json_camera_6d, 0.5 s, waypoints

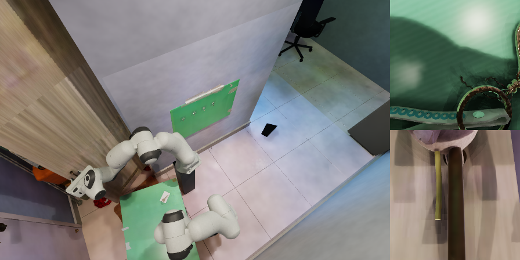R -791 305 1282, -82 -29 49, -52 74 -43, 44. L -153 722 1480, 6 33 94, -100 -5 8, 67. Camera 1671, 0 -50 -86
{"right": {"position": [-0.791, 0.305, 1.282], "rotation": [0.242, 0.607, 0.757, -0.519, 0.740, -0.427], "gripper": 0.044}, "left": {"position": [-0.153, 0.722, 1.480], "rotation": [-0.076, 0.943, -0.323, -0.995, -0.052, 0.080], "gripper": 0.067}}

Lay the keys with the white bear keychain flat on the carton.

{"right": {"position": [-0.741, 0.312, 1.238], "rotation": [0.234, 0.611, 0.756, -0.536, 0.730, -0.423], "gripper": 0.044}, "left": {"position": [-0.154, 0.719, 1.480], "rotation": [-0.088, 0.944, -0.319, -0.994, -0.064, 0.087], "gripper": 0.070}}
